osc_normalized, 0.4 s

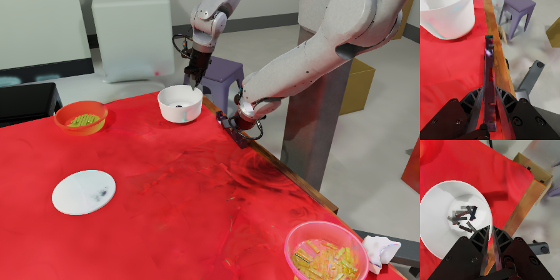R 180 -393 82, 17 -11 -98, -86 -50 -9, 3. L 154 -147 24, -5 -53 -85, -100 9 0, 21. Camera 682 623 683, -39 -70 -59, -87 49 0

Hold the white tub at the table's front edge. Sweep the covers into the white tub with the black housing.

[-0.003, 0.004, -0.047, 0.000, 0.000, 0.000, 1.00, 0.000, 0.000, 0.000, 0.000, 0.000, 0.000, 0.62]
